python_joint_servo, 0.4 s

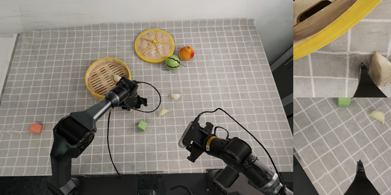R joints 40 46 -38 2 57 -18, 149 -169 167, 35 33 -87, 81 -57 11, 40. L joints -37 122 -91 1 63 -38, 334 48 15, -1 1 -100, 0 -100 -1, 31. Camera 28 -15 872, 38 -1 -92, -5 -100 -1
right.servo_j([0.699, 0.805, -0.666, 0.033, 0.988, -0.316])
right.gripper.move(0.040)
left.servo_j([-0.642, 2.134, -1.584, 0.013, 1.091, -0.661])
left.gripper.move(0.031)

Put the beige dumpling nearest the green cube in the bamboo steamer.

left.servo_j([-0.640, 2.134, -1.583, 0.008, 1.085, -0.660])
left.gripper.move(0.014)
